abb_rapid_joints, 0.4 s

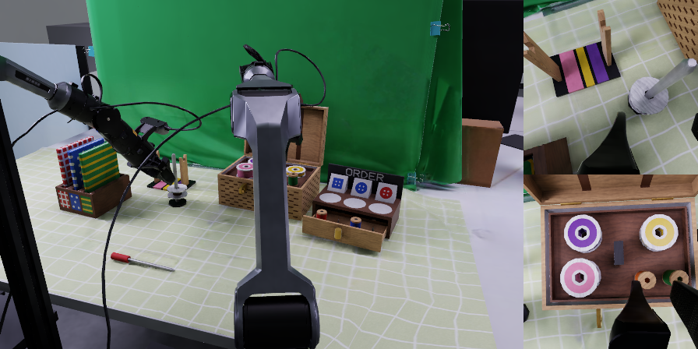R joints 24 126 -118 -13 65 33, 507 -133 141, 41 -4 -91, -12 -99 -1, 33. L joints -22 104 -64 4 17 -3, 425 132 91, 56 -21 -80, -37 -93 -1, 65. Camera -370 -413 490, 87 31 -39, 34 -94 0
T_ROB_R: MoveAbsJ [23.7,126.0,-117.6,-12.7,64.8,33.0], vmax, fine, tool0;
T_ROB_R: g_MoveTo 33.1;
T_ROB_L: MoveAbsJ [-22.0,104.5,-63.6,3.8,17.2,-2.8], vmax, fine, tool0;
T_ROB_L: g_MoveTo 64.9;

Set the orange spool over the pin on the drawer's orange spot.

T_ROB_R: MoveAbsJ [23.7,126.0,-117.4,-12.7,64.8,33.0], vmax, fine, tool0;
T_ROB_R: g_MoveTo 33.8;
T_ROB_L: MoveAbsJ [-22.3,104.8,-64.8,3.3,20.1,-2.7], vmax, fine, tool0;
T_ROB_L: g_MoveTo 65.4;
